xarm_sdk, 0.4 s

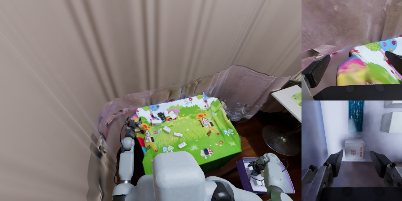R 184 -743 -51, 0 0 -100, -99 11 0, 56. L 664 204 158, 95 -14 -26, -14 -99 1, 100. Camera -63 73 1290, 62 -2 -78, -6 -100 -3
right.set_servo_cartesian([183.6, -743.4, -50.7, 179.9, 0.1, -96.5])
right.set_gripper_position(474)
left.set_servo_cartesian([664.3, 204.1, 157.9, 178.0, -74.7, -6.2])
left.set_gripper_position(850)

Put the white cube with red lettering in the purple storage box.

right.set_servo_cartesian([185.9, -745.0, 65.2, 180.4, 0.0, -95.9])
right.set_gripper_position(843)
